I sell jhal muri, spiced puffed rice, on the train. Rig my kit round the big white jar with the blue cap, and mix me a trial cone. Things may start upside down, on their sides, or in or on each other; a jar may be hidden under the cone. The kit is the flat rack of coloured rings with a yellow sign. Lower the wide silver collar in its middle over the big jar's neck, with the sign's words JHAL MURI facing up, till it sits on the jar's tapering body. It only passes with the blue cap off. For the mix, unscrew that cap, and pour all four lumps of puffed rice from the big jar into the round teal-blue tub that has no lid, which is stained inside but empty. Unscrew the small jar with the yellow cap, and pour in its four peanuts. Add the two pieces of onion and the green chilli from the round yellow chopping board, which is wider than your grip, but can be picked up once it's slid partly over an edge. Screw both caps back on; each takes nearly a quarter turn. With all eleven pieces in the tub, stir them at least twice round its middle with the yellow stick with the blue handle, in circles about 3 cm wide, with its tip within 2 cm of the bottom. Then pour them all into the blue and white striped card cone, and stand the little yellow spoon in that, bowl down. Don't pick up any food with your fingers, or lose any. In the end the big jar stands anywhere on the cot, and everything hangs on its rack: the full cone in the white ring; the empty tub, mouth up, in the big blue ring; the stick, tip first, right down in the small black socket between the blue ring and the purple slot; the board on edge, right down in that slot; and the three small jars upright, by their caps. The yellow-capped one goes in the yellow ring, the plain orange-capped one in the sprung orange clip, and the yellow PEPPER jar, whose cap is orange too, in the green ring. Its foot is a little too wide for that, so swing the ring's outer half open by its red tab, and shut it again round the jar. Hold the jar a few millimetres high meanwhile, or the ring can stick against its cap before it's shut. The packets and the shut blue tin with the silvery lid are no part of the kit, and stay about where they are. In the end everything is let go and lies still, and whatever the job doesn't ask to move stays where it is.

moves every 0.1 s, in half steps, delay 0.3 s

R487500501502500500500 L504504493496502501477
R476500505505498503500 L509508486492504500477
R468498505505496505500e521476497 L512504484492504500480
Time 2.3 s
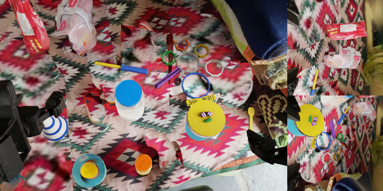C569 R578663293459560568587503549082e602619167 L432664315494562579600500507082e433652198

R470502504505498503500e531468499 L512502484494504501489e486494507
R471504500504498501500 L512502484493504503500e469488501
R469506499503498505500 L506508483491504502500
R470500504505496505500e527478506 L507508485491504502500
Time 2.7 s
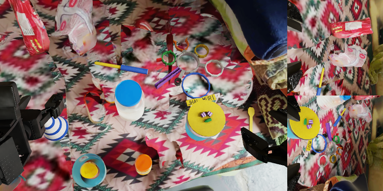C569 R573662295457557571587503550082e604618167 L434666312496566575600501504060e433652200

R470502504505498503500e539472511 L507506485491504502500e467486503
R471506500 L509506486492504500500e465484502
R469504501502498502500 L509508486492504500500
R468498505503496503500e524492514 L512508484491506502500
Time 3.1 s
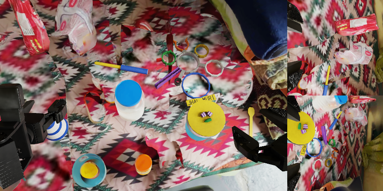C569 R567662296455552572586503551082e608614168 L436668308497571571600503501059e428650200

R468498507505498503500e529490517 L512506484491506502500e472484504
R469504501 L510508484491504502500e463480500
R469504501502498502500 L510510484491504502500
R477498503 L509508488494504501500
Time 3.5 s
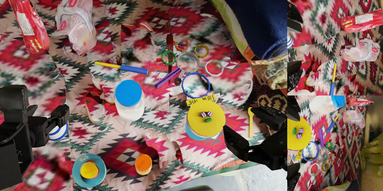C569 R562662297454550573585503552082e612613169 L438669305498574567600504498059e424648201

R476498505503498503500e517498514 L508506490494504501500e458472495
R472498506505498503500e519500517 L507506485492504500500e446464494
R469502503 L506508481491504502500
R470502504503498503500 L510510484491504502500
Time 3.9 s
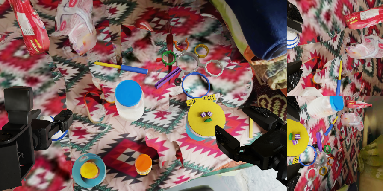C569 R556662298453548574585503553082e614614172 L440671302500578563600504496059e418644201

R468498505 L512508484491504502500e458466503
R468500505503498503500 L510508484491504502500e450456503
R468498505 L506508481491506504500
R476500505503498503500 L509506488493506503500
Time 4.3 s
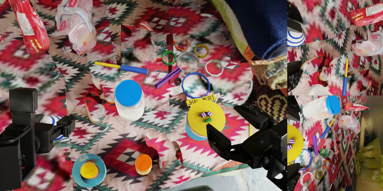C569 R551663299451546574584503554082e616615175 L442672298501582558600504493059e411639201

R476498505e511506517 L507504489494504501500e472472506
R472500504503498503500e512508521 L507506485492504500500e468466505
R468498505 L506508481491504502500
R468502505503498503500 L510508482491504502500
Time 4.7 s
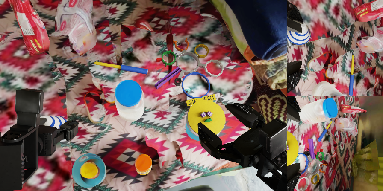C569 R546662300450543575584503554082e616618177 L444674295502585553599505490059e405633202

R468500505506498501500 L510508484491504502500
R468500505505498503500 L509508486491504502500e478472514
R468498505 L510508484491504502500e477468513
R478500505 L505504487493504503500
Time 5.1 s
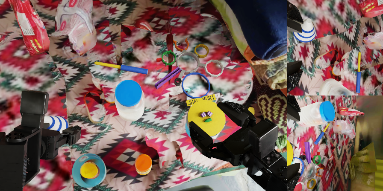C569 R540662301448540576583502556082e617621181 L446675292502588548599505486059e401629203

R476502505503498503500 L507504487494504501500
R474502506e504512519 L507506485493504503500
R470504506503498503500e503516521 L508508483491504502500
R468502505505498503500 L510508482492504500500e484476515
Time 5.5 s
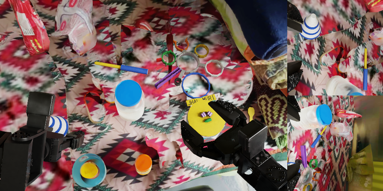C569 R534662302447538576582502556082e616625183 L448677289503590543599505484059e398625205

R469504503 L510508484491504502500e482472516
R468504505503498503500 L506508483491504504500
R470504506505498503500 L510508482491504502500
R481504504 L507504489494502501500
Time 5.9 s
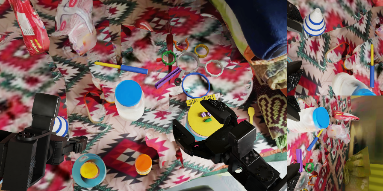C569 R529663303446535577582502557082e616628187 L450678285502593537598505481059e397623207

R481506504 L508504490494504501500e489480514
R478510505504498501500 L511506488492504500500e488474518
R474514504505498503500 L508508483491504502500
R472516504 L508508481491504502500
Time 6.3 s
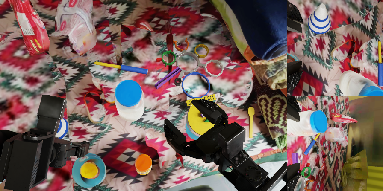C569 R524664303445532577582502558082e614631189 L452680282503595532597505478059e396621210

R472514506503498503500 L510508482491506502500
R472512506 L514508483492506500500e494482519
R474514504503498503500 L514508485492504500500e491476521
R474514504 L505506485491504504500
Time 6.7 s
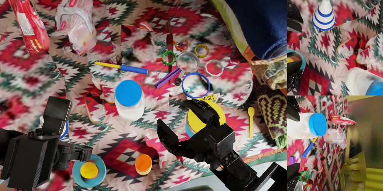C569 R519666305443529577581501559082e611635191 L453681278502597526597505475059e395618213

R476518505504500501500 L508506483491504502500
R476518505503500503500 L512506484492504500500
R476520505503498503500 L510508484491504502500e496482520
R476520505 L512508484491504502500e495476523
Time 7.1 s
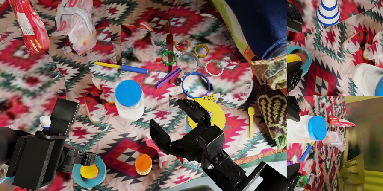C569 R514669305442526577580501560082e608638193 L456683275502598520596504472059e395616216

R476520505503498503500 L508506483491504502500
R476518505 L508506483491504502500
R483516504 L507506489494504501500
R485512503502500500500 L508504490496504501500e496480518
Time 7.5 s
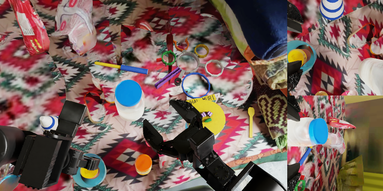C569 R509673306441523577580501560082e605641194 L458684271502599514595503469059e395614220

R485510505504500501500 L507504489496502501500e494474519
R485514503 L502504490496504501500
R487510503502498502500 L502504492496502501500
R487510503 L504504493496502501500
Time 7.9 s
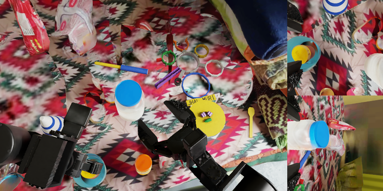C569 R506676307441522577579500561082e602643196 L460686269501600510594502467059e395613222

R489510504502500500500 L506504491496502501500e500482518
R489508502 L506502493496502501500e498476520
R491506502502500500500 L501500496
R491504504e503504515 L501502496498502502500
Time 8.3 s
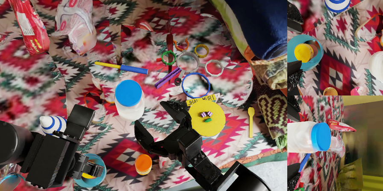C569 R504678307440521577579500561082e601644197 L461687267501600507594501466059e395611224

R491506504e504504517 L503502495496502499500
R491506502502498502500 L505502495
R492506500 L505502495496502501500e498480516
R491508502 L506502493e499478520
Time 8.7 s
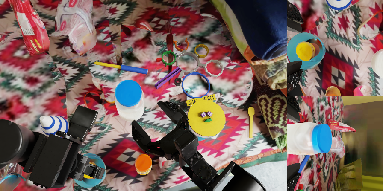C569 R502679308440520578579500561082e600645198 L461687266500600504593501464059e395609226

R491506502502500500500 L503500497
R491504502 L503502495498502502500
R491506502 L503504495
R491504502e503504515 L505502497496502499500
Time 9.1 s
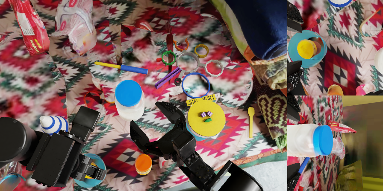C569 R501681308439519577579500562082e599646200 L462687264500600502593500463059e395607228

R493504503502500500500e505502515 L503502497e499482512
R496502501 Le497482512
hold
hold
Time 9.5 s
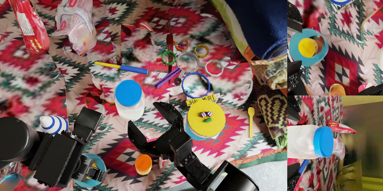C569 R499682308439518577579500562082e598647201 L463688263501600499593499463059e395606230

hold
hold
hold
L500516500
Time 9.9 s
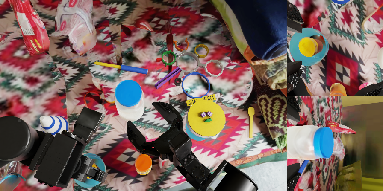C569 R499682308439518577579500562082e599647202 L463688263500600500593500462059e395605231

L500528500
L500532498
L501528496
L501516496
L501514496
L503514497
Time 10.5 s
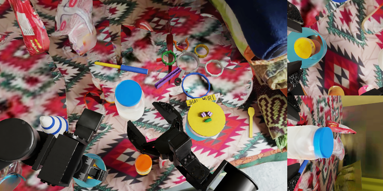C569 R499682308439518577579500562082e599647202 L462693264500600500593500462059e396606231

L501518496e503498507
L501518496e503498507
L498516502
L500510500
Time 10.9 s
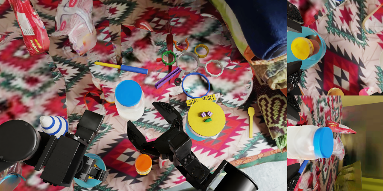C569 R499682308439518577579500562082e599647202 L463695264500600500593500462059e396607231

L502506498
L503504497
L503502497
L501502496
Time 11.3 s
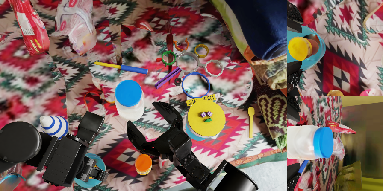C569 R499682308439518577579500562082e599647202 L462698264500600500593500462059e396607231

hold
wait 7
L500500500500500502460
L500500500500500502460
L502500500500500500460
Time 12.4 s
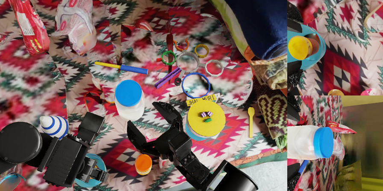C569 R499682308439518577579500562082e599647202 L463698264500600500593500462059e396607231

L502500500500500500460
L502500500500500500460
L502500500500500500460
hold
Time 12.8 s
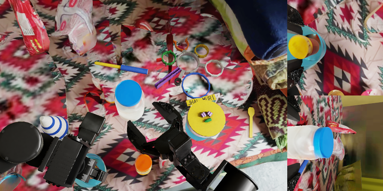C569 R499682308439518577579500562082e599647202 L462698264499600500593501462050e397607232

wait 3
L502462500
L502424500
L499402506
L494400507
L484406496502494498490
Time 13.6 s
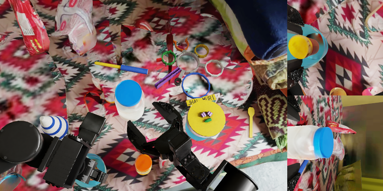C569 R499682308439518577579500562082e599647202 L463691262499600498592500462050e396605231

L474412486504488499490
L461434473504484501490e465444445
L455454463502482500490e466448433
L455470465500484502490
